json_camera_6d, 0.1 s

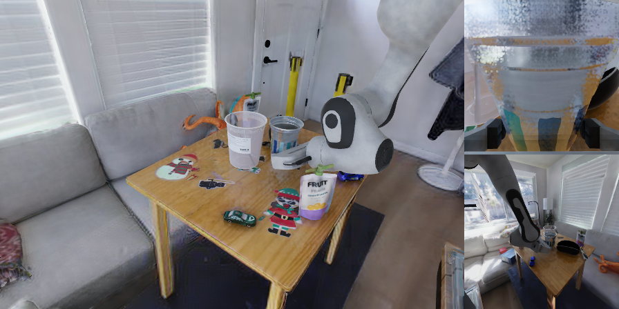R 164 -8 783, -52 -4 85, 82 -29 49, 75. Camera 431, 1 -86 -52
{"arm": {"position": [0.164, -0.008, 0.783], "rotation": [-0.226, -0.958, -0.179, 0.821, -0.286, 0.493], "gripper": 0.075}}

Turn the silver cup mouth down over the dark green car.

{"arm": {"position": [0.162, -0.003, 0.789], "rotation": [-0.229, -0.960, -0.164, 0.821, -0.281, 0.496], "gripper": 0.078}}
